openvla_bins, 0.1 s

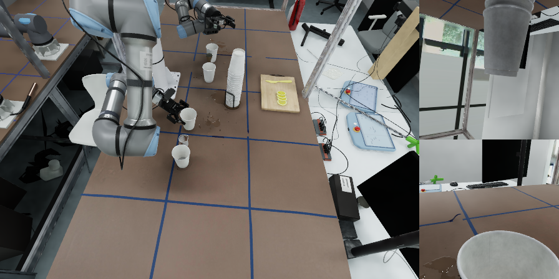R -115 -114 1191, 82 57 8, -46 73 -51, 81. L 91 -565 1084, 50 71 -51, 86 -32 40, 88. Camera 1010, 2 -57 -82

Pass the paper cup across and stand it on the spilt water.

128 128 128 128 128 128 237 128 128 128 128 128 128 255
